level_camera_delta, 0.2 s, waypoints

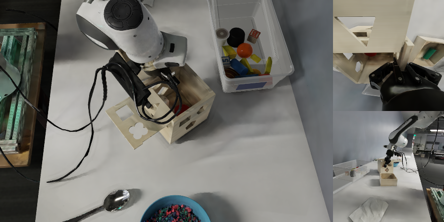R 2 740 472, 23 95 20, -61 -2 79, 11. Camera 842, 0 89 45, 100 0 0

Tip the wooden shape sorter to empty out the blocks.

R478457493487493514489
